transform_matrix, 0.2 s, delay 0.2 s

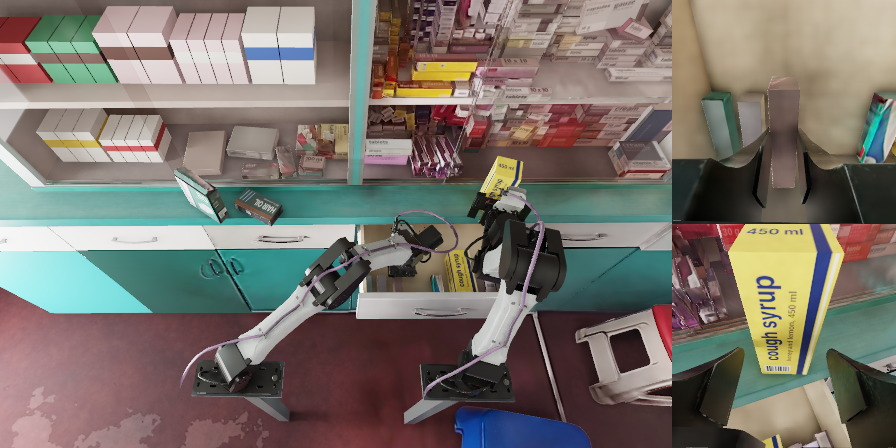R 466 -404 293, 95 -30 -3, -30 -95 1, 86. L 334 -143 95, 37 3 -93, 2 -100 -2, 24. Camera -165 26 1185, 53 2 -85, 2 -100 -1
right matrix: 0.030 -0.302 0.953 0.466 -0.004 -0.953 -0.302 -0.404 1.000 0.005 -0.030 0.293; gripper: 0.086
left matrix: 0.928 0.023 0.371 0.334 0.013 -0.999 0.030 -0.143 0.372 -0.023 -0.928 0.095; gripper: 0.024

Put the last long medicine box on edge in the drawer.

right matrix: 0.047 -0.295 0.954 0.465 -0.008 -0.956 -0.295 -0.405 0.999 0.006 -0.047 0.288; gripper: 0.087
left gripper: 0.017
